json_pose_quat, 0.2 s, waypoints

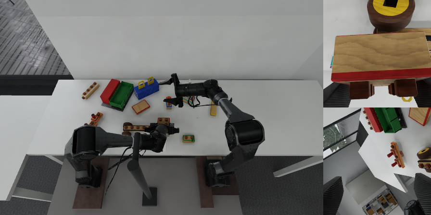R 331 -54 245, 24 88 -41, -51 -25 -82, 83. L 222 -49 109, 69 -11 -71, 6 99 -9, 63. Camera -175 -37 889, 54 0 -84, 0 -100 0
{"right": {"position": [0.331, -0.054, 0.245], "rotation": [0.539, -0.789, 0.291, 0.048], "gripper": 0.083}, "left": {"position": [0.222, -0.049, 0.109], "rotation": [0.375, 0.011, 0.925, -0.055], "gripper": 0.063}}

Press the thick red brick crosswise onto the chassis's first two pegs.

{"right": {"rotation": [0.539, -0.788, 0.293, 0.046]}, "left": {"position": [0.233, -0.026, 0.114], "rotation": [0.412, 0.004, 0.911, -0.004], "gripper": 0.022}}
